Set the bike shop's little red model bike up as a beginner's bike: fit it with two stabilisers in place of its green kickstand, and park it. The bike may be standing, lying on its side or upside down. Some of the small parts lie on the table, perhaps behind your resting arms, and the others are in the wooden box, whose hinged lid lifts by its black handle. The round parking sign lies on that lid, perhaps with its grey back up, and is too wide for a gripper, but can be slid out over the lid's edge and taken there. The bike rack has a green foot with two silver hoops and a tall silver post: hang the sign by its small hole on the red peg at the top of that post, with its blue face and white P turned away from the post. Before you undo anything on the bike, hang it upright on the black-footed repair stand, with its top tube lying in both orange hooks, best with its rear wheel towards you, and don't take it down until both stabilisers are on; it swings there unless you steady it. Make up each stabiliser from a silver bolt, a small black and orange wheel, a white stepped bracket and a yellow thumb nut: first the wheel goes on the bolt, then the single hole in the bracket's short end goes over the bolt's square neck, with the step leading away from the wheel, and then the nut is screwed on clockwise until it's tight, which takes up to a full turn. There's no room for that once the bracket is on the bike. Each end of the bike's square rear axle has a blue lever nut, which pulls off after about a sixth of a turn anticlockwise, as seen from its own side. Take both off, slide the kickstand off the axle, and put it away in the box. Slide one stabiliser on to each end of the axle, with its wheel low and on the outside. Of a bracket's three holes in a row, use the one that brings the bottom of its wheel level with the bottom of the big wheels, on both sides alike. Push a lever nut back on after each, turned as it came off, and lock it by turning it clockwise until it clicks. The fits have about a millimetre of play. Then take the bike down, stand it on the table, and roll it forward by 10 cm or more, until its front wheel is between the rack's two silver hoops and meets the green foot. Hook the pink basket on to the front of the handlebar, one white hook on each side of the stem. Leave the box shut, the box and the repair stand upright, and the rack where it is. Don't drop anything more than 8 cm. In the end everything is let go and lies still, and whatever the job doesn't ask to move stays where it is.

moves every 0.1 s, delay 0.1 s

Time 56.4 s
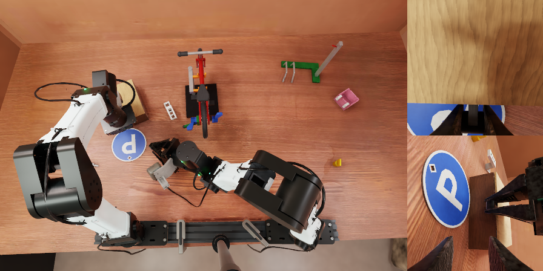C572 R457677301413533537482410540030 L432684321496600509591500541018

R509492496466517519500 L500500499499500500522
R512496492449524526500 L499499506502500501513
R513500489440528530500 L498497512505501501500
R511494490437530534500 L500482513505505500500
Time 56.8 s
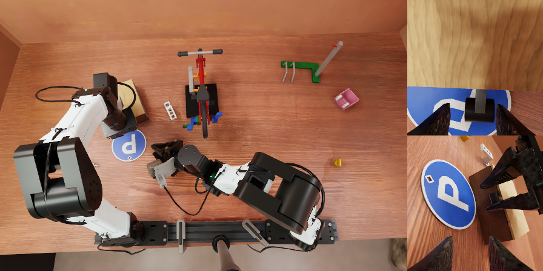C572 R458678299414532540503425566030 L432685318497600504591501542039

R511492491436531535500 L502468512505510499500
R513493492436532535500 L499468502507523499540
R513495491435532534500 L495474493512536500540
R513496490435532534500 L494490481512544501527
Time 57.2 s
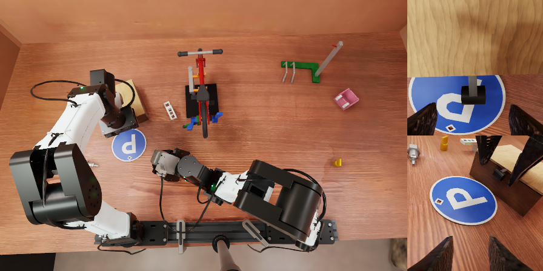C572 R460679295418534546545491589030 L433678318499599510596499527078

R513497490435532534500 L492507472510547502509
R512496490436532535500 L495521478506539502505
R511495490436532535500 L498529483504530502500
R510494490437532534500 L500534491502519501500
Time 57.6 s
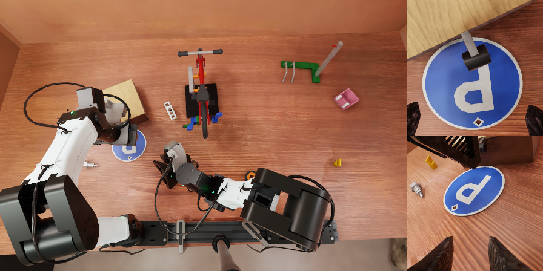C572 R462680291421539547561555556030 L431683310502598519600500490087

R509492490439531533500 L500537492499511500500
R508495491446528529500 L499530496498506499500
R507500491453524524500 L499525496497503499500
R508503493466518516500 L498515499499502499500
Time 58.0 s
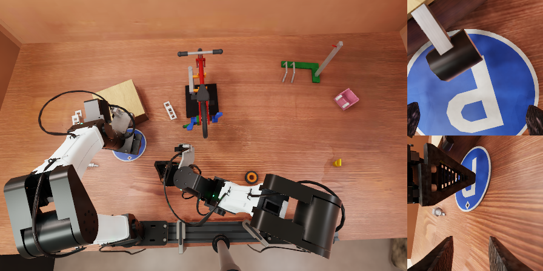C572 R463680288423543546551586505030 L432691309503598519598501482087

R507502495477513511500 L497510501501501500500
R507499497487508506500 L497508500
R507498498493504503500 L498508498
R506498498496503502500 L498506499
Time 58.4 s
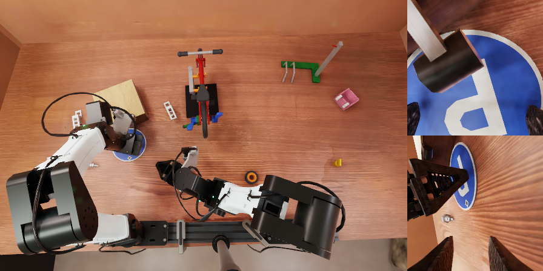C572 R463681287424546545541589479030 L432693309503598521598501482087

R506497498 L498506499
R506497498 L498506499
R506497498 L498506499
R504496499 L498505498
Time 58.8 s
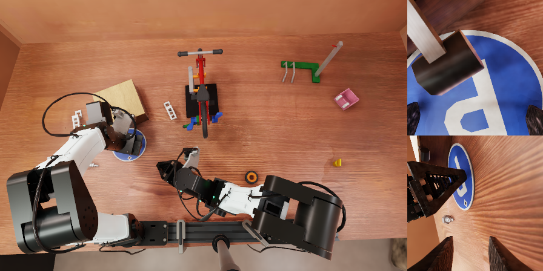C572 R464681287424546545540589476030 L432694309503598521598501482087

R502497499 L498503499
R502499500 L498502499
R502501500 L498502499
L498502499
